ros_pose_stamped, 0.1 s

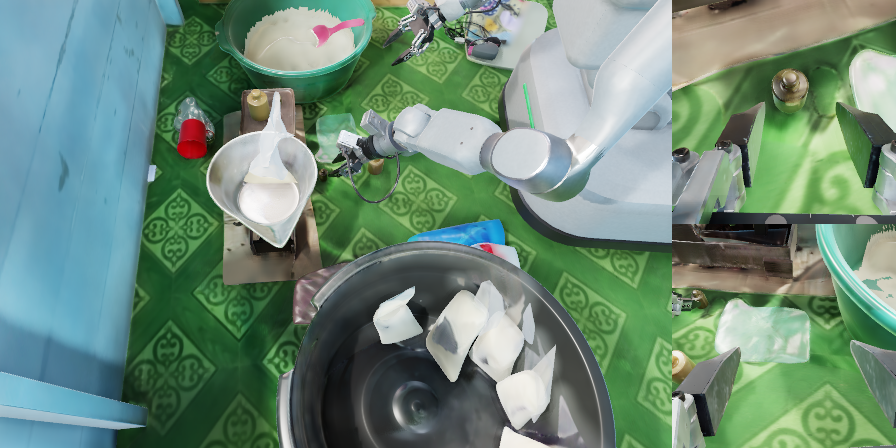R 381 -164 227, 73 24 -64, 31 -95 0, 72. L 518 80 44, 63 -13 -76, -19 -98 1, 45. Camera 483 774 1015, 2 -47 -88, -100 -5 1
right_pose: {position: {x: 0.3807, y: -0.1645, z: 0.2265}, orientation: {x: -0.894, y: -0.144, z: -0.419, w: 0.066}}
right_gripper: {position: 0.0716}
left_pose: {position: {x: 0.5176, y: 0.0802, z: 0.0435}, orientation: {x: 0.935, y: -0.086, z: 0.342, w: 0.036}}
left_gripper: {position: 0.0448}

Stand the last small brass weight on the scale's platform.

right_pose: {position: {x: 0.3808, y: -0.1645, z: 0.2266}, orientation: {x: -0.894, y: -0.144, z: -0.418, w: 0.066}}
right_gripper: {position: 0.0723}
left_pose: {position: {x: 0.5292, y: 0.0826, z: 0.0316}, orientation: {x: 0.935, y: -0.085, z: 0.344, w: 0.032}}
left_gripper: {position: 0.0462}
